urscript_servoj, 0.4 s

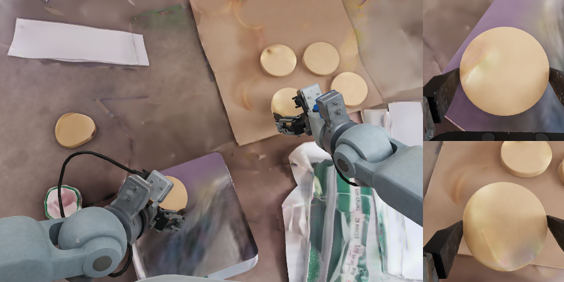R joints -20 54 -60 71 67 -11 10, 543 -108 68, 54 35 -77, 54 -84 0, 84. L joints 44 -30 47 -120 -71 25 -41, 294 135 154, 42 -22 -88, -48 -88 0, 84. Camera 99 24 1192, 29 3 -96, 10 -99 0
servoj([-0.3441, 0.9378, -1.0463, 1.2309, 1.1764, -0.1871, 0.1745]) # right
rq_move(45) # right
servoj([0.7762, -0.5238, 0.8189, -2.0887, -1.2309, 0.4393, -0.7203]) # left
rq_move(43) # left

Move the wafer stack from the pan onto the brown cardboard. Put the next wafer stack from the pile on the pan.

servoj([-0.3596, 0.9957, -1.0156, 1.0747, 1.1799, -0.1583, 0.1226]) # right
rq_move(84) # right
servoj([0.8108, -0.6000, 0.8472, -2.1036, -1.2187, 0.4403, -0.8069]) # left
rq_move(84) # left
